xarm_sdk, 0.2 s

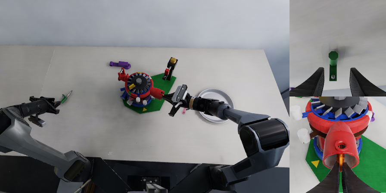R 327 -57 130, 38 78 -49, 91 -42 2, 3. L 309 512 51, 58 -24 -77, 40 91 2, 33. Camera -17 24 871, 42 2 -91, 5 -100 0
right.set_servo_cartesian([327.0, -56.8, 130.3, 177.2, -60.4, 67.3])
right.set_gripper_position(24)
left.set_servo_cartesian([308.9, 511.8, 51.0, 178.6, 39.2, 155.3])
left.set_gripper_position(278)

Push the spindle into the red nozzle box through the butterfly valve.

right.set_servo_cartesian([327.0, -56.9, 130.3, 177.2, -60.4, 67.3])
right.set_gripper_position(0)
left.set_servo_cartesian([306.8, 509.3, 49.9, 180.1, 40.2, 156.8])
left.set_gripper_position(271)
